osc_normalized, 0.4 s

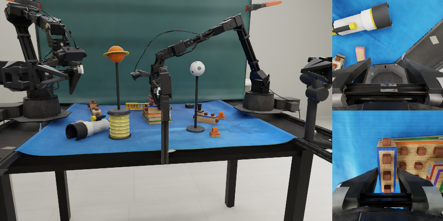R -30 -1 74, 1 5 -100, 99 10 2, 31. L -152 347 158, 0 0 -100, -64 77 0, 56. Camera -979 107 274, 96 -14 -22, -15 -99 0

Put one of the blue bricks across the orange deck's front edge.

[0.000, 0.003, 0.071, -0.059, -0.006, 0.000, 0.31, 0.000, 0.000, 0.000, 0.000, 0.000, 0.000, -1.00]
